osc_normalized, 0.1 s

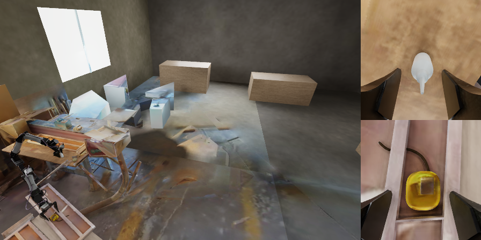R -67 -931 10, 11 -85 -52, -99 -12 -2, 87. L 356 -153 33, 38 -41 -83, -73 -68 0, 62. Camera -186 -2428 1556, 71 50 -50, 58 -82 0

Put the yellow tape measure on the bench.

[0.002, -0.012, -0.013, -0.006, 0.003, 0.002, -1.00, 0.006, -0.009, -0.012, 0.000, 0.000, 0.000, -0.43]
